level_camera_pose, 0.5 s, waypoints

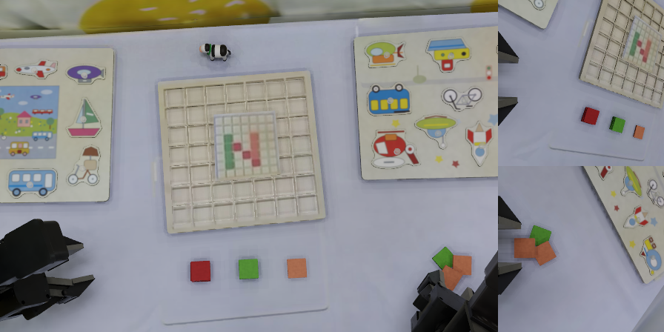R 255 787 22, 26 87 43, 85 0 -53, 34. L -218 766 52, 47 86 19, 38 0 -92, 35. Camera 837, 0 97 23, 100 0 0
R564697256526587543585500447034 L446691263547586519538500408035

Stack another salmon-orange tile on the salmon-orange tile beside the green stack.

R567700260535574557585500447035 L446691263547586519538500407035
